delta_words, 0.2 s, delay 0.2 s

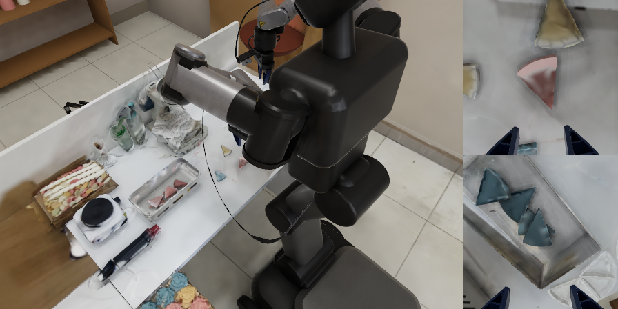R 135 845 1113, 0 100 0, -29 0 96, 42. L 42 903 778, 0 100 0, 79 0 -61, 31. Camera 1011, 0 77 63, 100 0 0

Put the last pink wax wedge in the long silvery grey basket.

R right 0 close 1 L right 1 down 24 near 1 ccw 6 open 12
